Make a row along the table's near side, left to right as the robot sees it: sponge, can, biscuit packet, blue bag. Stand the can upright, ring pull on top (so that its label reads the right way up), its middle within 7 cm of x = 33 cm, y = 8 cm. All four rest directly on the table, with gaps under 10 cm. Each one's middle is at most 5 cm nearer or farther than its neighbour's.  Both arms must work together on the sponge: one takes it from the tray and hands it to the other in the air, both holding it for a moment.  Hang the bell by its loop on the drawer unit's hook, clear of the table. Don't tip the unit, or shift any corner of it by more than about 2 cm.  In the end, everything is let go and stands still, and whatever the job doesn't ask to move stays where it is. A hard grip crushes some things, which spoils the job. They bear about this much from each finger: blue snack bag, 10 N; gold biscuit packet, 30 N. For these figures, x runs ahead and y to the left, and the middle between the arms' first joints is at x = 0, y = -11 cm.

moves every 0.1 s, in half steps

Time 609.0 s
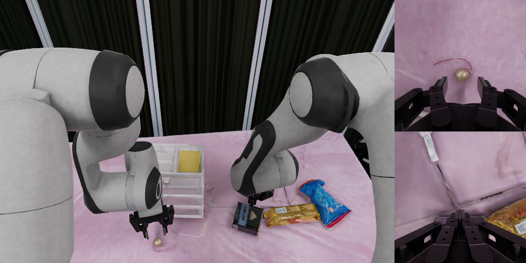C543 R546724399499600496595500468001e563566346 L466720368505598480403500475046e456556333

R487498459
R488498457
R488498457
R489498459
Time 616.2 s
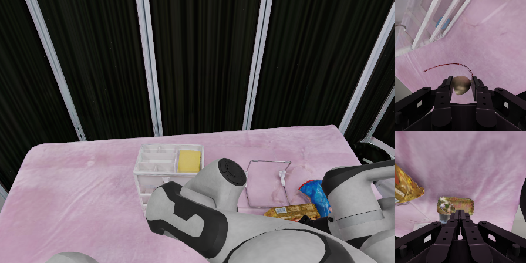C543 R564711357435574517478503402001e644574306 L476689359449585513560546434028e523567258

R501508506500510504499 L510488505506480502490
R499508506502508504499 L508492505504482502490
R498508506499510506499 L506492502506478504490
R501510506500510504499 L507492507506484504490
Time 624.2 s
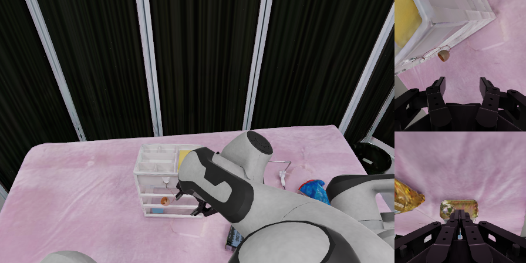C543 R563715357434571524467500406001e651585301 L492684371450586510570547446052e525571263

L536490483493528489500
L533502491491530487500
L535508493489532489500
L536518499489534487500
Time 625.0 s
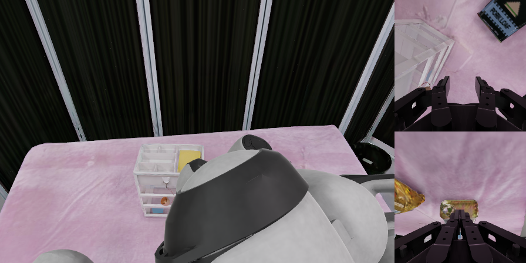C543 R563715357434571524467500406001e651585301 L507690371472595515540526412034e517557272

L528536506491534487461
L524538506489534485470
L521538508489532485480
L521536510489532485489
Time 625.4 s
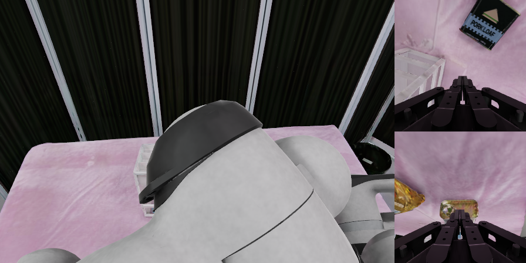C543 R563715357434571524467500406001e651585301 L512697372484598513519515403001e513555285

L520540506489534487500
L520542504489534487500
L516540503489532487500
L516538503491532487499
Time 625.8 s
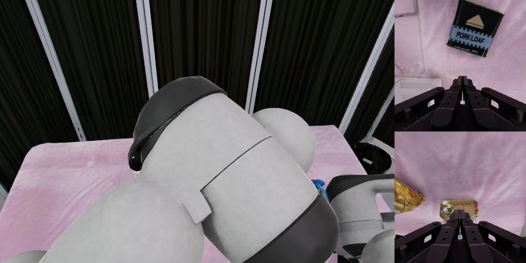C543 R563715357434571524467500406001e651585301 L515706373495600507495506400001e509556298

L514534503493530487499
L508526501495520492499
L504522500495514494499
L508518499496514496499
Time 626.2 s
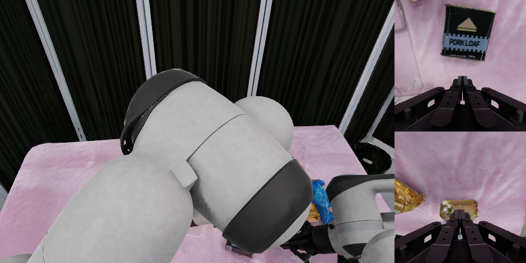C543 R563715357434571524467500406001e651585301 L517711373501600502480502402001e506558306

L508518499497514494499
L502516500496512496499
L502514500496510496499
L504514500496510496499
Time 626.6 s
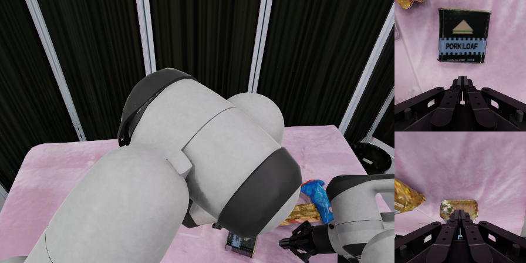C543 R563715357434571524467500406001e651585301 L518714373505600499472500404001e504559310

L504516498496512496499
L502512500498508498499
L500506500
hold
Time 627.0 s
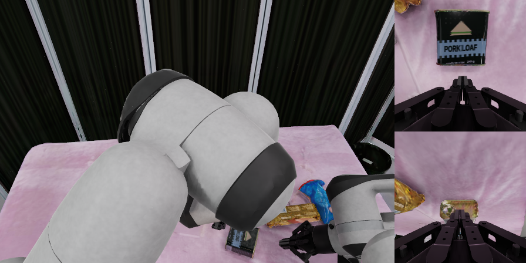C543 R563715357434571524467500406001e651586301 L519716373506600498467500405001e503561312

hold
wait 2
R485514507 L500510500
R473526512 L500518502
R458544517 L502528504
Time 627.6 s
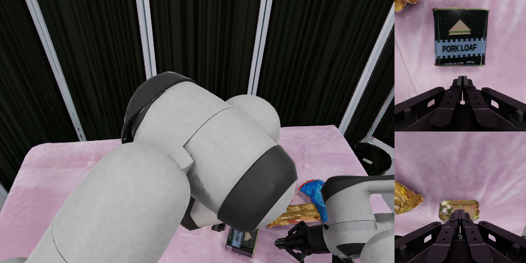C543 R559718359433570524467500406001e651591303 L518718373506600498467500406001e504563313

R454550518 L501532506500502498499
R460542519 L506528504
R466534517500502498499 L508524503
R477516514 L516514499
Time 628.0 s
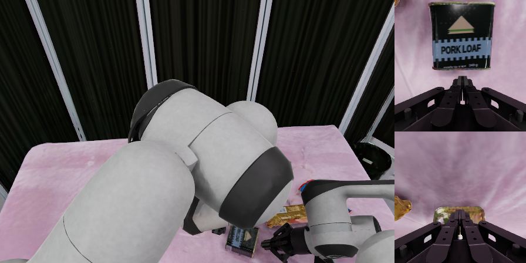C543 R551726362434571524466500406001e650605310 L519724373506600497466500406001e505567316

R479508510 L518508496
R485500509 L516502495
R489500507 L512502497
R492500505 L510502499
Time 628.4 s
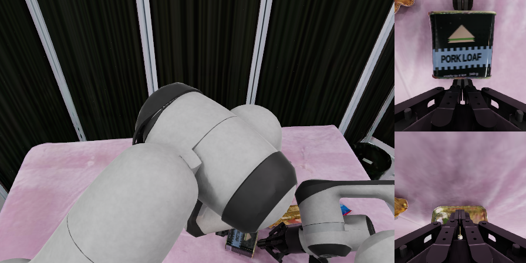C543 R549727363434571524466500406001e649608311 L522724373506600498466500406001e506568315

R488498505 L512500497
R488496505 L512496497
R488492505 L512494495
R480488502500498502499 L505490492498498498499
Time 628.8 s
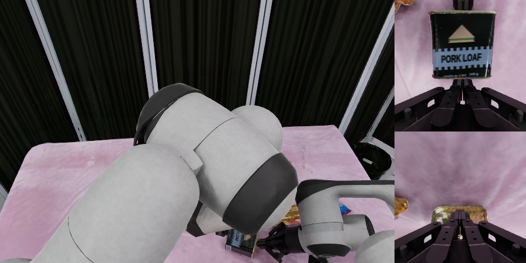C543 R548727363435572524466501406001e648608312 L521724373506600498467500406001e506567315

R472484502500496502499 L495486488496496496499
R458484498500492502499 L481488482497494492499
R452488496500490502499 L476492480497492488499
R444492493498488502499 L468498475495490486499
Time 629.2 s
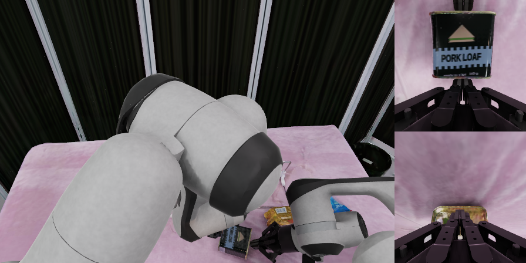C543 R542726362433572520472500404001e646608317 L514723370510599497472500404001e500564319

R442494493498488502499 L464498475495488484499
R434494492500488502499 L458496472497488484499
R431494490500486502499 L452494472497488484499
R429494490500486502499e460506551 L452496470498486482499
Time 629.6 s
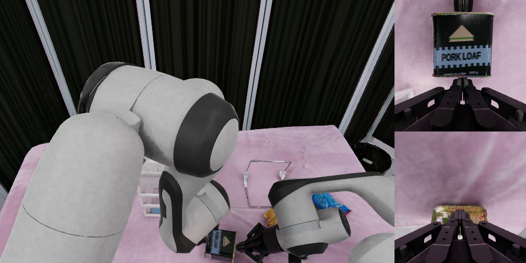C543 R530726359431572513481500402001e639609326 L502723364520598496482499402001e486561327

R430494492500486502499 L454496472498486480499
R428494492500486502499 L454496474500488482499
R429496488500484502499 L454496472498488482499
R429496490500486502499 L454494472500486482499
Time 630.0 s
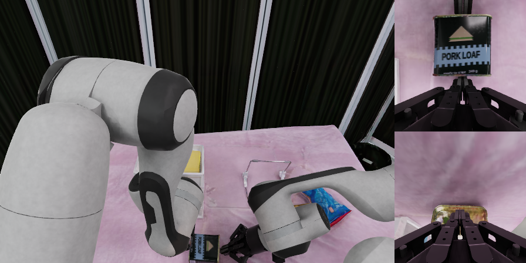C543 R517726356430571506492500400001e630610335 L488724359531595497493499400001e473560332

R429494490498486502499 L454496472500486480499
R430494492500486502499e442492545 L458496476502488482499
R434494492500486500499 L462496479502488482499
R443492491498488502499 L470494479501490484499
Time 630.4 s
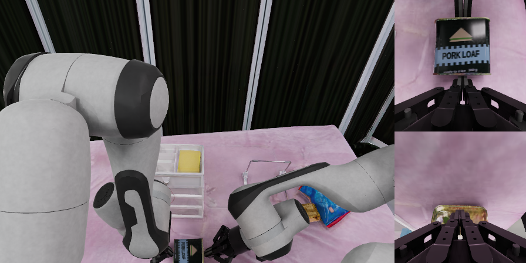C543 R505726354430572499502500400001e619609344 L476724354541591501503500400001e463559334

R447492491498490502499 L476494480501490486499
R458490496500494502499 L485496489501494490499
R466488497500496502499 L493496491501496490499
R472480498 L500498496501498494499
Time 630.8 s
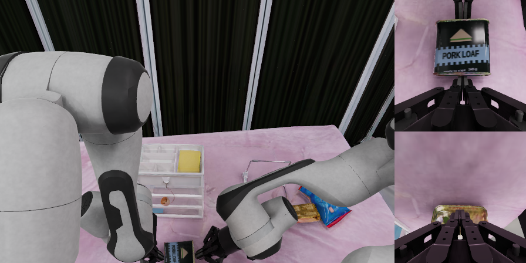C543 R499726353431572495507500400001e613608348 L470724351545589503508500400001e458558334

R476474498 L504500498
R476466498 L506502501
R472462498 L504504498
R466462497 L502506500
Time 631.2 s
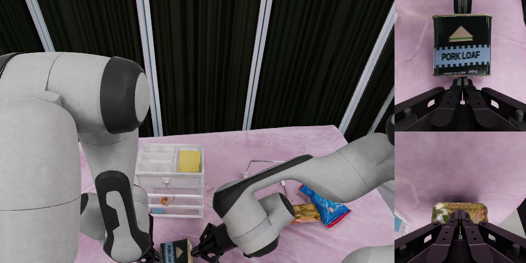C543 R496720353430571495507500400001e612605348 L468725351545589504508500400001e457559335

R466466497 L502508500
R464470497 L502510500
R462470497 L500510500
R462474497 L500510500
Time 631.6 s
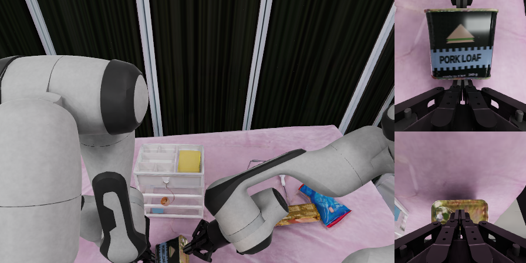C543 R490715352430571495507500400001e608603350 L465727350545589504508500400001e456561336

R460476497 L500508502
R462480497 L500508502
R464484497 L500508502
R466486497e465484511 L502506502
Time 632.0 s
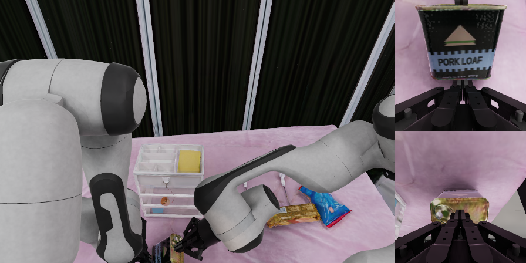C543 R484711352430571495506500400001e603601352 L463729350545589504508500400001e455563338

R464488497e463484511 L502504502
R468490497 L498502500
R472492498 L494498499
R476494498 L482496500
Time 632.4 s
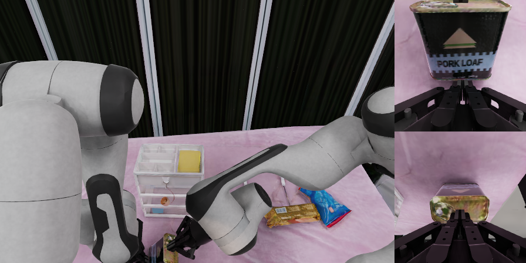C543 R479709352430571495507500400001e598599353 L460730350545589503508500400001e453564338

R478494498 L470496499
R478494498 L458496496
R476496498 L456494496
R468498497 L466490497
